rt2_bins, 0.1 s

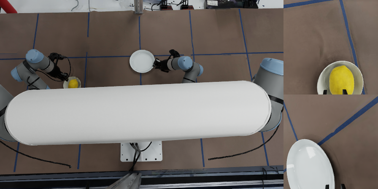R 492 -118 40, 31 52 -79, -41 -68 -61, 23. L 393 488 112, -6 -19 -98, -27 -94 19, 30. Camera -150 -18 1437, 30 0 -95, -4 -100 -1

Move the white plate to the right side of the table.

0 128 129 127 128 128 128 188 128 128 128 128 128 128 167
